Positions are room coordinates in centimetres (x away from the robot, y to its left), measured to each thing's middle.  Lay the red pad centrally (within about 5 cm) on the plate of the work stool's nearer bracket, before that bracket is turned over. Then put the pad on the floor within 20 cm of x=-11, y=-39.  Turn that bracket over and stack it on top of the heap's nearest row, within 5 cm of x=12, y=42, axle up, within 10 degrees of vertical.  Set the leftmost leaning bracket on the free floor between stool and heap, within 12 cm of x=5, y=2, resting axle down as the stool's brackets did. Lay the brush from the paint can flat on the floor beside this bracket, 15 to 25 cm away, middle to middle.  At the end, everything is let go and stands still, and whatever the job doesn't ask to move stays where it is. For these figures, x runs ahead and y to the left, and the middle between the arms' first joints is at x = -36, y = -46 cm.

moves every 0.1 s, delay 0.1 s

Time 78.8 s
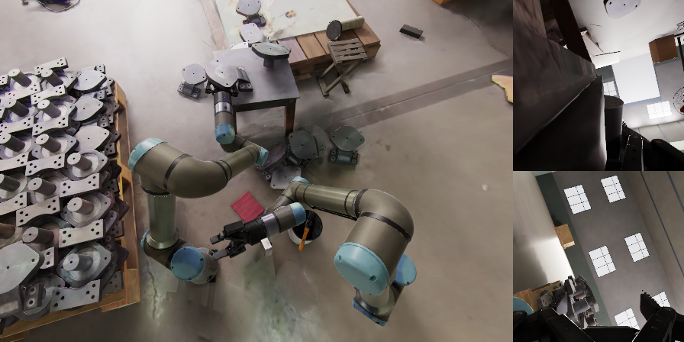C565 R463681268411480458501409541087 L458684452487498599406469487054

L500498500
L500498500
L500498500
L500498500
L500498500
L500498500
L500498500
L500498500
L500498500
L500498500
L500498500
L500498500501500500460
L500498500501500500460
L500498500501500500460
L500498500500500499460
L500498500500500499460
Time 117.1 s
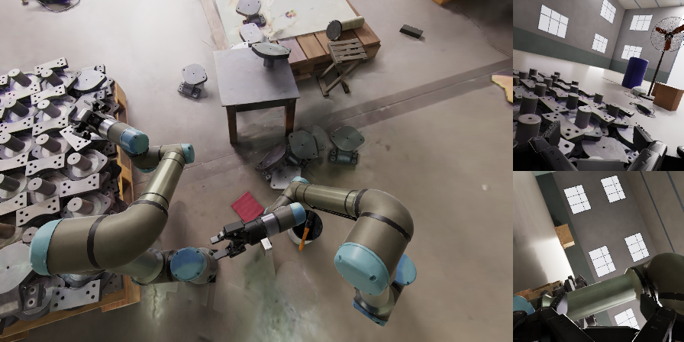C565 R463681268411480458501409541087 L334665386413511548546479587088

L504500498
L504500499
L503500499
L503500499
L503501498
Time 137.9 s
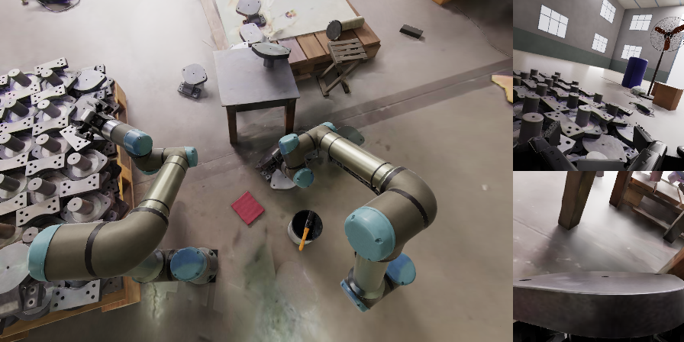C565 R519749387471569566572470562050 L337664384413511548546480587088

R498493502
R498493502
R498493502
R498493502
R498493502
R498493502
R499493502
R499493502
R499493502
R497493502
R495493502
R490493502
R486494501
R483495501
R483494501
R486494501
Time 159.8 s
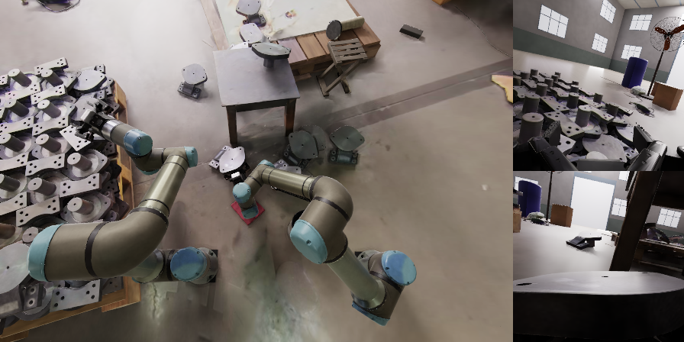C565 R466765390469516594592481534050 L337664384413511548546480587088

R500500500
R501505499
R502510498
R503515497
R503518497
R503518497
R503517497
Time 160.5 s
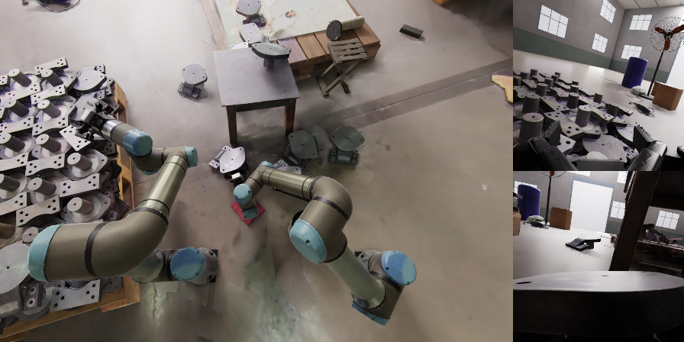C565 R467765389469514594593482533050 L337664384413511548546480587088

R501518499
R501518499
R501517498
R501514496
R500515497
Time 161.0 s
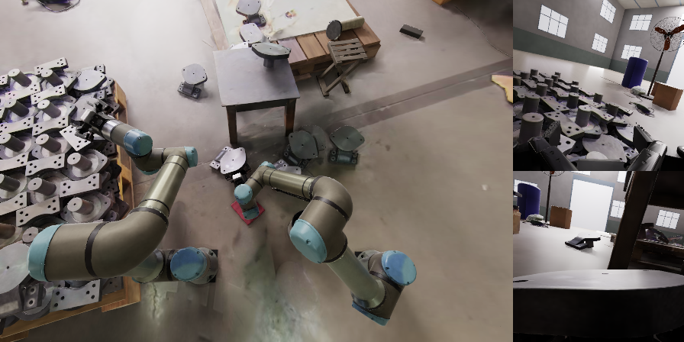C565 R467766390469514594593482533050 L337664384413511548546480587088

R500514497
R500515498
R499515498
R499514498
R499516498
R498516499
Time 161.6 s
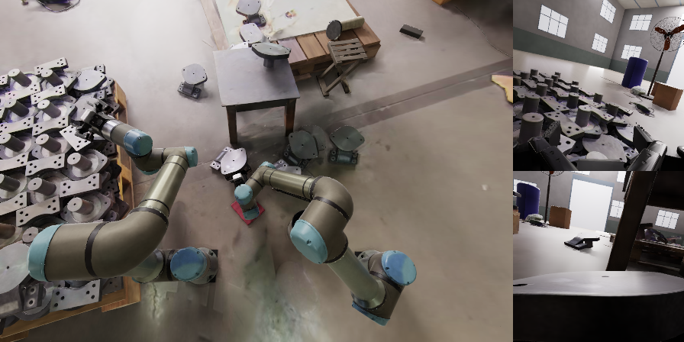C565 R467765389469514594593482533050 L337664384413511548546480587088

R498516499
R500518496
R496517500
R498516498
R499517498
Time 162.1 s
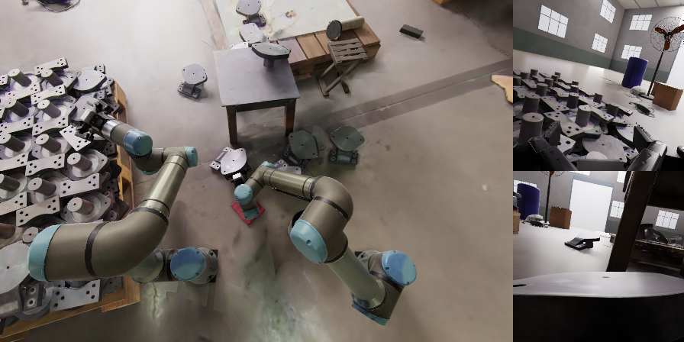C565 R467765390470514594593482532050 L337664384413511548546480587088

R499516497
R500515496
R499516497
R500517497
R499517497
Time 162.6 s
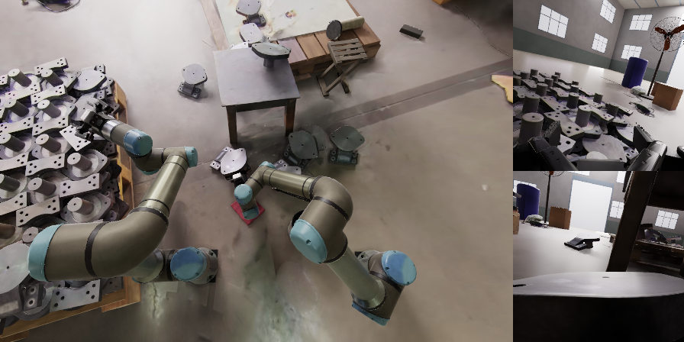C565 R467765390470514594593482533050 L337664384413511548546480587088

R499516497
R497517499
R498516497
R499517497
R499516497
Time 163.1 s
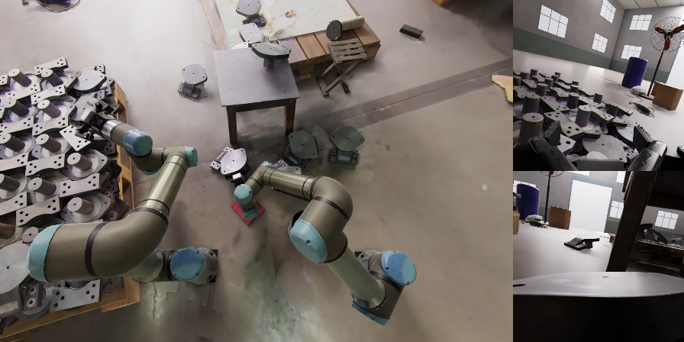C565 R468765389469514594593482533050 L337664384413511548546480587088

R496516500
R499516497
R499517497
R499516497
R498517499
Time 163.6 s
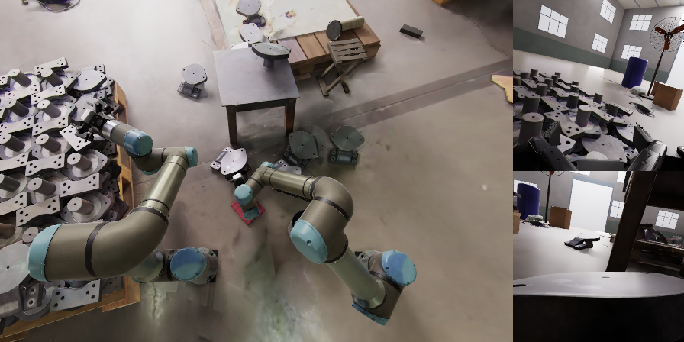C565 R467765390470514594593482533050 L337664384413511548546480587088

R499516497
R501515496
R500516497
R501515496
R500517497
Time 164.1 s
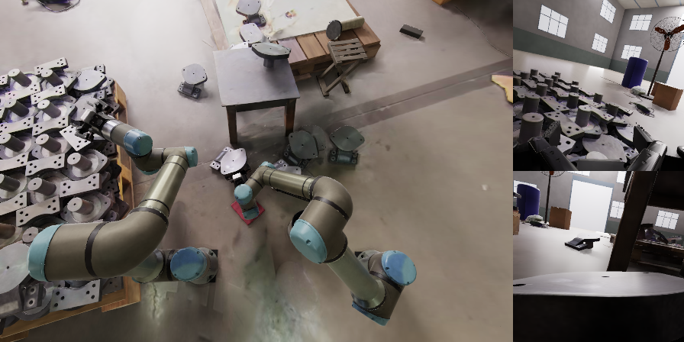C565 R467766390469514594593482533050 L337664384413511548546480587088

R500516498
R500516498
R501515497
R500515498
R500516497
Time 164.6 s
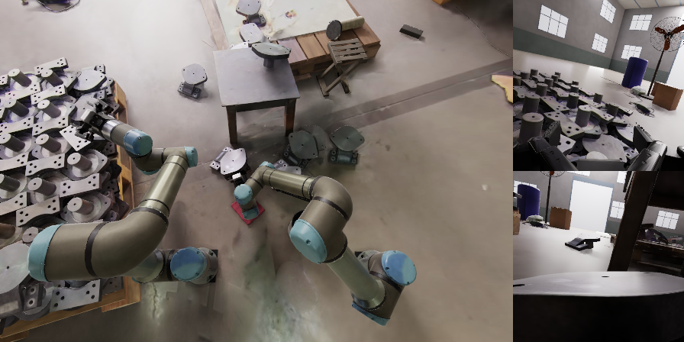C565 R467765390469514594593482533050 L337664384413511548546480587088

R499516498
R501514497
R501516497
R500515497
R499517498
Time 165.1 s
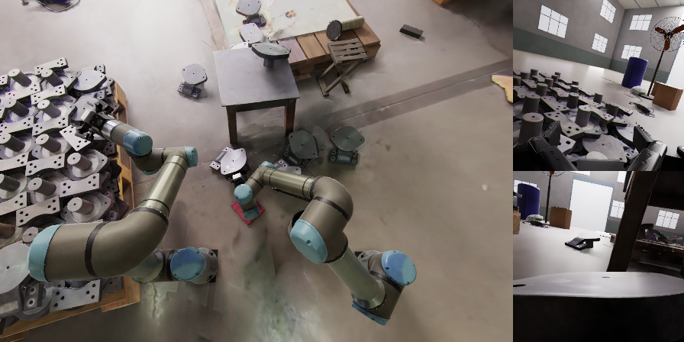C565 R467765390470514594593482533050 L337664384413511548546480587088

R501516497
R500517498
R500516497
R500517498
R500516497
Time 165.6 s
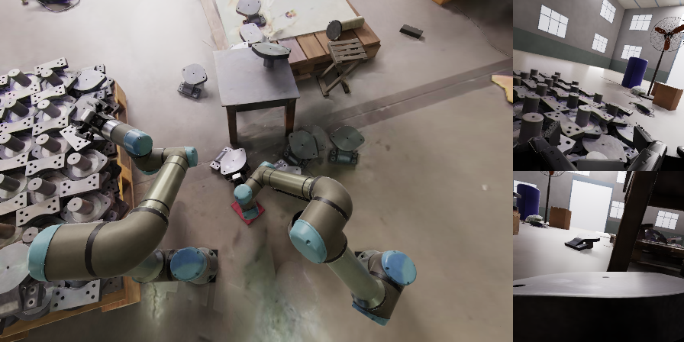C565 R467765389469514594593482533050 L337664384413511548546480587088

R499517499
R499517499
R499516499
R498517500
R500516499
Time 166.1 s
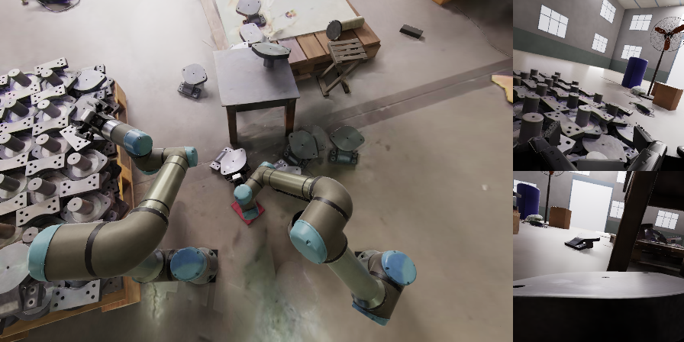C565 R467765390469514594593482533050 L337664384413511548546480587088

R501516498
R500516499
R500516498
R500517499
R500516498
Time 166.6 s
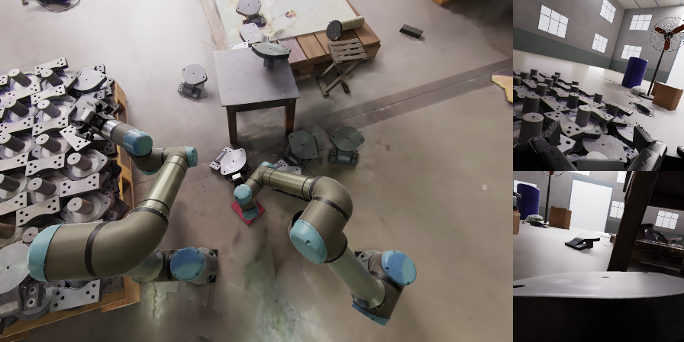C565 R467765389469514594593482533050 L337664384413511548546480587088

R501517499
R500516499
R502517498
R501517499
R501516499
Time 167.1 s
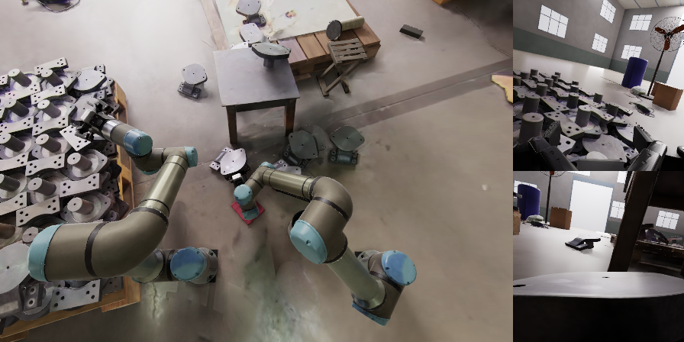C565 R466766390469514594593482533050 L337664384413511548546480587088

R502516498
R500517500
R500516499
R500517501
R502518498
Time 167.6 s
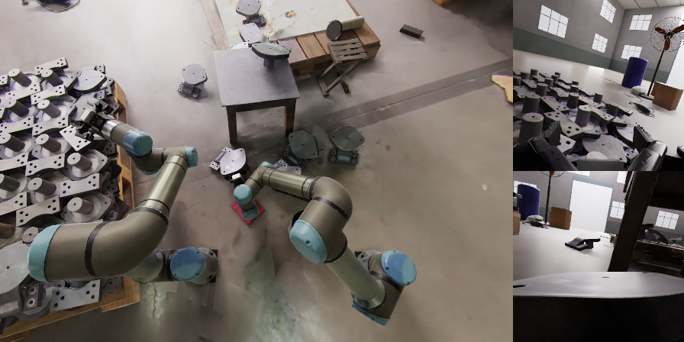C565 R467765389469514594593482533050 L337664384413511548546480587088

R500517500
R501516499
R501517500
R501516499
R499517501
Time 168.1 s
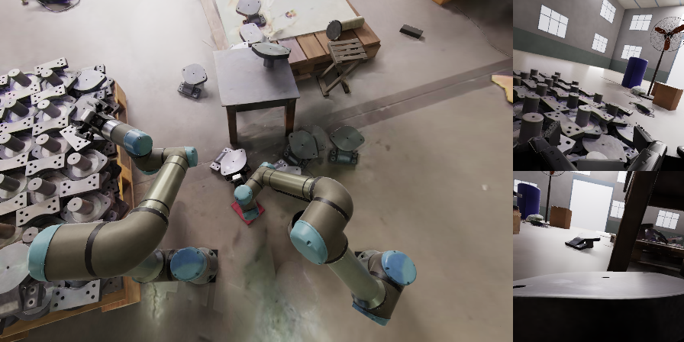C565 R467765389469514594593482533050 L337664384413511548546480587088

R501517500
R500516500
R502517499
R502516498
R502518500
